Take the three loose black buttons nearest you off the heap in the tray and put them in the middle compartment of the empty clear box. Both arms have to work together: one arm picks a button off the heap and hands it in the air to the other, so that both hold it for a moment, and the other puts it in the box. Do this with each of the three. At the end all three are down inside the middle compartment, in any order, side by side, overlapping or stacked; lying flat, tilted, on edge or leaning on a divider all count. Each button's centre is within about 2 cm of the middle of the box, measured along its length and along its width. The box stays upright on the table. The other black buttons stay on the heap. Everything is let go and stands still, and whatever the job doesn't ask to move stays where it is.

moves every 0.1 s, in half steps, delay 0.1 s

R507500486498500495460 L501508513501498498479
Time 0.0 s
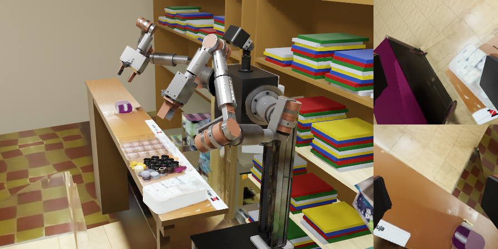C520 R415625785447583480426467558072e430616849 L481610581447582478523539589072e532609552

R517506472498500489460 L502510524503496497480
R529506440493500478473e491482460 L505526555505496491493e497476509
R540508415490500471489e490478447 L507540577509494486500e492468516
R553508394486500463495 L510552593510490485500
R561510377484498456500 L510562610511490483500
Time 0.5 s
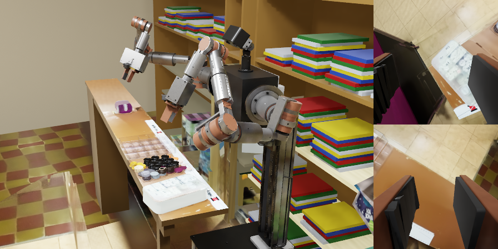C520 R423625768466590472422490562027e427615838 L483619598456588481519530593053e528606557

R566514369484498451500e488506412 L510570621512492479500e460478551
R569516368484500451500e493512421 L510572621512490479500e466476551
R567518371484500451500 L509576612510488478500
R570518370482498451500 L509580614510490478500
R571524373483500449500 L509586612512490479500
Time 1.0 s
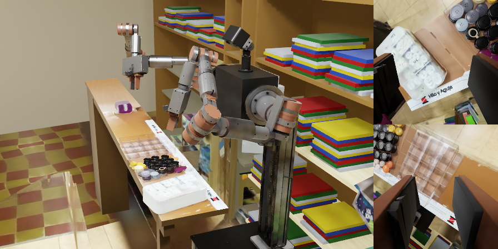C520 R439629732507590456428535560026e425621815 L486640630476596488515516597053e516606572

R571526373483500449500 L508590610512490479500
R570532381484498451500 L507594596512490479500
R570534387485498454500 L506596588512490479500
R561536405486500463500 L503590565510492485500
R555540420490500469500 L501586548509494488500
